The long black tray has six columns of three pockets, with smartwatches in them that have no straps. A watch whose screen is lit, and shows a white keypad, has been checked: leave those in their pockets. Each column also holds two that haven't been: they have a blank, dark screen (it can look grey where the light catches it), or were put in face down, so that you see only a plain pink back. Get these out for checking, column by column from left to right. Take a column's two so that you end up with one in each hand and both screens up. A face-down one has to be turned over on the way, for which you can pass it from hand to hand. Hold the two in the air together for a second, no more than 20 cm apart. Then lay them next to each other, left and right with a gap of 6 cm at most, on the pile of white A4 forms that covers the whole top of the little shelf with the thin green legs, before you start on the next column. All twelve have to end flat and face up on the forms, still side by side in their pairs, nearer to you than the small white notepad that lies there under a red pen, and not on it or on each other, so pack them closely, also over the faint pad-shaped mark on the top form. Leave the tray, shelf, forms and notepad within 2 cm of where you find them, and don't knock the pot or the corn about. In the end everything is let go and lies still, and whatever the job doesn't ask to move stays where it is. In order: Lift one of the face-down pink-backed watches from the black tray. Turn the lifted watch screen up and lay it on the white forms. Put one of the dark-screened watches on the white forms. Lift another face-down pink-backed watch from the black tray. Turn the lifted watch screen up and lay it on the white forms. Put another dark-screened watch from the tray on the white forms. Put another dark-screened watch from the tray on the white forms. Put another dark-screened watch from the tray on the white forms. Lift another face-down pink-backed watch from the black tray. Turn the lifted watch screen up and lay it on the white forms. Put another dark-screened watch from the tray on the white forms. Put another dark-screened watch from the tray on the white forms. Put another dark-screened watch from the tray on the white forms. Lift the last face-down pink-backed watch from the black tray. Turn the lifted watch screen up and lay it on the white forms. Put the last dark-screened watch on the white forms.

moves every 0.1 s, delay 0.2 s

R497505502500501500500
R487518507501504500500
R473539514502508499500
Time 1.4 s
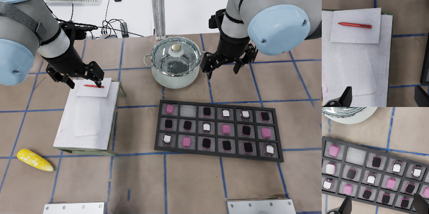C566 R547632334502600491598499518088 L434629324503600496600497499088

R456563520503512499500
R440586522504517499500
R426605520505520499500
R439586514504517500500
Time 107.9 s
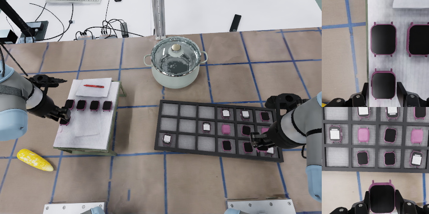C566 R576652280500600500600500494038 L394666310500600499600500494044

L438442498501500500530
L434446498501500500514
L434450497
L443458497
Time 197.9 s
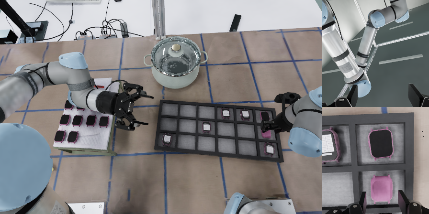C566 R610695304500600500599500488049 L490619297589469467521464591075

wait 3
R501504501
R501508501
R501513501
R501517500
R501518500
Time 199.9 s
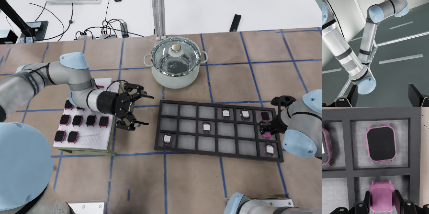C566 R610702304500600500599500488038 L490619297589469467521464591075

R500484500
R495474500
R491466500501500501490
R474454499504500506490
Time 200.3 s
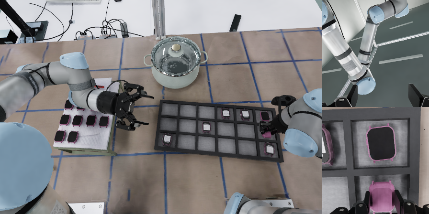C566 R610701304500600499599500488038 L490619297589469467521464591075

R458444498506499512490
R442438497509498517490
R432435496510498521490
R445450496508498517490
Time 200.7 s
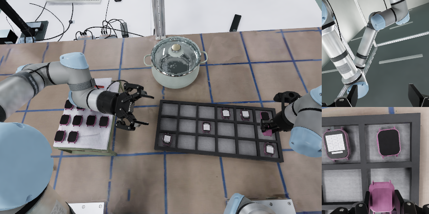C566 R605691304496600501599504488038 L490619297589469467521464591075

R441451496509498518490
R437451496509498519490
R429447496510497521490
R423443495511497522490
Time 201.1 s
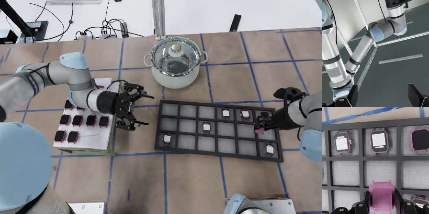C566 R591678302480598508597521490038 L490619297589469467521464591075

R439455496509498517490
R437455496509498518490
R434454495509498519490
R427450495510498521490
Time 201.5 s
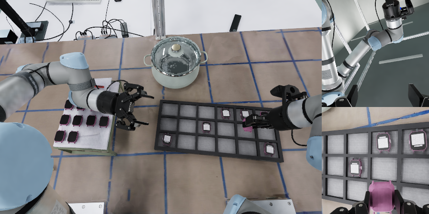C566 R574666301464592515593537495038 L490619297589469467521464591075

R421446495511497522490
R438457496509498517490
R436457495509498518490
R434455495509498519490
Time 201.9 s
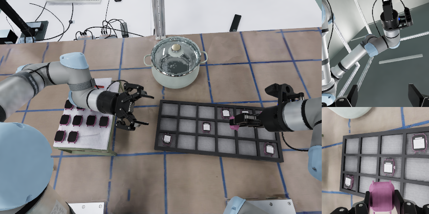C566 R557654300449583521585552500038 L490619297589469467521464591075

R426452494510497521490
R420449493510497522490
R437460494508498518490
R435458494508498518490
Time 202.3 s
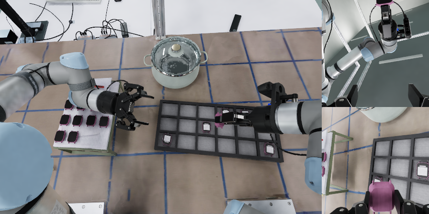C566 R541644299436573526576565506038 L490619297589469467521464591075

R433457494509498519490
R426453494510497521490
R419449493511497522490
R436460493508497518490
